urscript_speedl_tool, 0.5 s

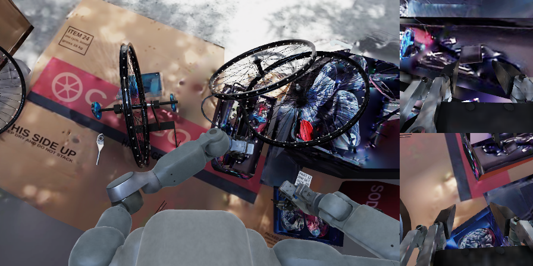R 297 1224 151, -36 89 26, 58 0 81, 55. L 204 1338 363, 48 86 16, -15 26 -95, 50. Camera 1461, 0 95 31, 100 0 0

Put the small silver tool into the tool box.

speedl(in_tool([0.012, -0.008, 0.012, 0.00, 0.02, 0.02]), a=5) # right
rq_move(114) # right
speedl(in_tool([-0.078, 0.084, -0.213, -0.09, 0.00, -0.11]), a=5) # left
rq_move(128) # left
